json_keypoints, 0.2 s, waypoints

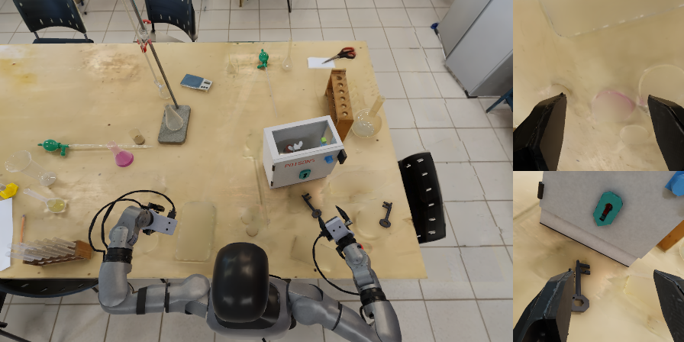R 256 -254 170, 89 30 -33, 42 -81 40, 59. L 240 314 153, 26 -2 -96, -92 31 -25, 59. Camera -12 -25 1024, 44 1 -90, 0 -100 -1
{"right": {"points": [148.4, -289.3, 210.2, 239.2, -221.8, 154.1, 272.4, -286.0, 186.0]}, "left": {"points": [209.1, 316.1, 268.6, 204.3, 326.0, 142.7, 276.7, 301.3, 162.9]}}

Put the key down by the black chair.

{"done": true}
